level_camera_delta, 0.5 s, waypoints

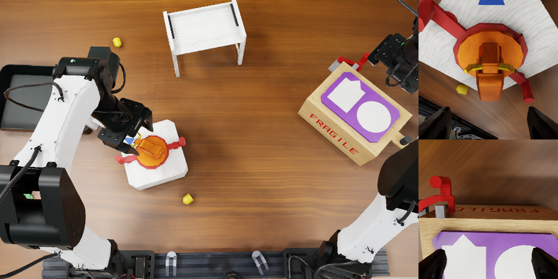R 405 714 385, 13 97 19, 72 4 -69, 69. L -155 770 244, 34 92 -18, 46 0 89, 62. Camera 903, 0 95 30, 100 0 0

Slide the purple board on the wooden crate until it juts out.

R508514498495502499501 L500500500500500500501
